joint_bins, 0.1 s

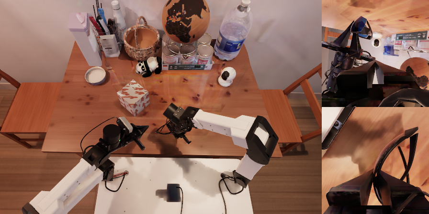R joints 55 101 69 -44 -1 106, 194 7 80, 11 22 -97, 75 62 23, 7. L joints -35 24 15 -13 17 0, 178 124 167, 59 -72 -36, 75 66 -9, 0. Camera -138 40 942, 48 3 -88, 4 -100 -1

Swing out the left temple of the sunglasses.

126 123 125 131 127 123 0 128 138 128 140 133 129 0
